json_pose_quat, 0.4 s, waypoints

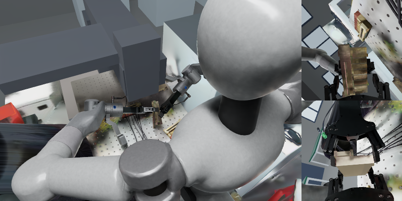R 315 -3 92, -35 91 -22, 60 4 -80, 53. L 338 22 109, -29 -92 -27, 61 4 -79, 70. Camera -132 297 816, 56 -32 -76, -49 -87 0
{"right": {"position": [0.315, -0.003, 0.092], "rotation": [0.618, -0.689, -0.370, -0.077], "gripper": 0.053}, "left": {"position": [0.338, 0.022, 0.109], "rotation": [0.088, 0.350, 0.716, -0.598], "gripper": 0.070}}

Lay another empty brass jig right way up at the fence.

{"right": {"position": [0.315, -0.003, 0.091], "gripper": 0.012}, "left": {"position": [0.334, 0.013, 0.107], "rotation": [0.088, 0.350, 0.715, -0.599]}}
